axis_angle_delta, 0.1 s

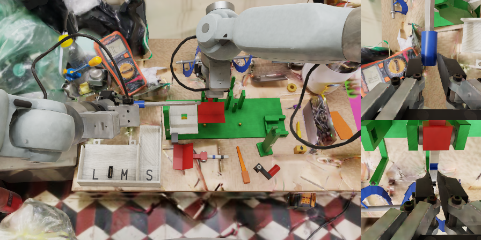R 599 -28 82, 26 0 -97, -3 100 0, 8. L 470 170 178, 58 -32 -75, -80 -2 -61, 18. Camera 103 46 844, 44 1 -90, 1 -100 -1

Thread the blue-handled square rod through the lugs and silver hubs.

right position: 0.0 0.0 0.0; gripper: 0.0
left position: 2.6 1.8 -0.7; rotation: 0.02 -0.99 0.12 3.5; gripper: 1.1
